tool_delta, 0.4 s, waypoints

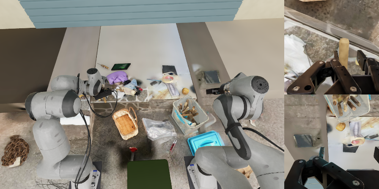R 423 781 511, -4 88 48, -100 -2 -5, 87. L -329 1131 686, 0 100 0, -91 0 -42, 39. Camera 1178, -1 84 54, 100 1 0

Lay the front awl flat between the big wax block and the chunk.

L497498527500500500500
